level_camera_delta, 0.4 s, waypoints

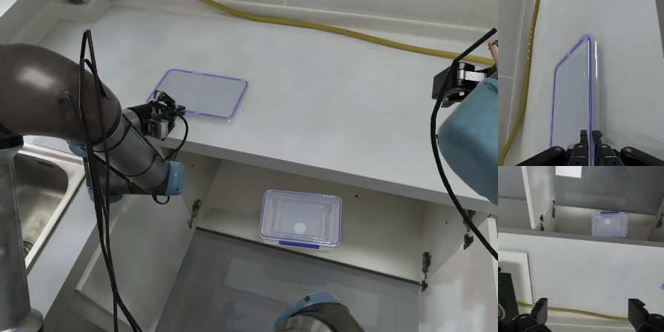R 270 395 348, 9 87 49, -98 0 19, 88. L -247 786 719, 48 54 69, -16 83 -53, 8. Camera 813, -6 83 56, 100 7 0

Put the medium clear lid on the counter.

L500504498499500500492
